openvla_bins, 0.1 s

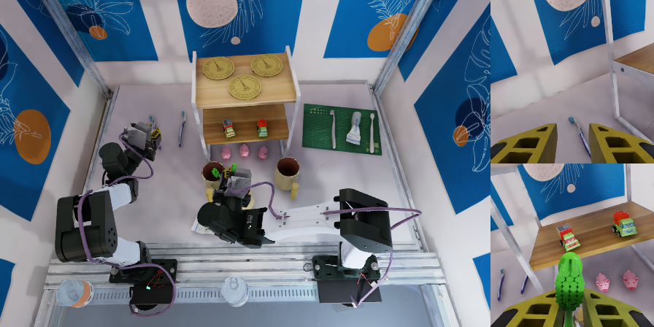R -37 26 821, -1 -82 57, 97 14 22, 11. L -298 -109 934, 36 -78 51, 91 41 0, 20. Camera 960, -1 -50 -87

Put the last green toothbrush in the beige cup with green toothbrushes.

128 129 130 128 126 129 0 128 128 128 128 128 128 59
